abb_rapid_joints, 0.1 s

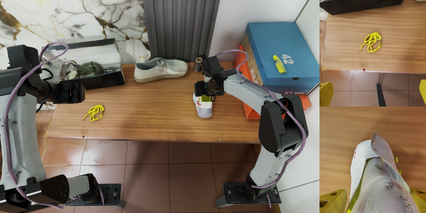R joints 21 107 80 -37 8 15, 424 -174 98, 45 2 -90, 6 -100 1, 64. L joints 14 77 97 -83 6 11, 274 357 305, 47 1 -88, 2 -100 0, 94. Camera -96 27 844, 51 2 -86, -1 -100 -3
T_ROB_R: MoveAbsJ [20.7,107.2,79.9,-37.4,8.1,15.3], vmax, fine, tool0;
T_ROB_R: g_MoveTo 63.6;
T_ROB_L: MoveAbsJ [13.5,76.7,96.6,-82.6,6.0,10.8], vmax, fine, tool0;
T_ROB_L: g_MoveTo 94.4;

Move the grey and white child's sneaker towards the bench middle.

T_ROB_R: MoveAbsJ [20.7,106.2,82.0,-38.3,8.1,15.3], vmax, fine, tool0;
T_ROB_R: g_MoveTo 28.0;
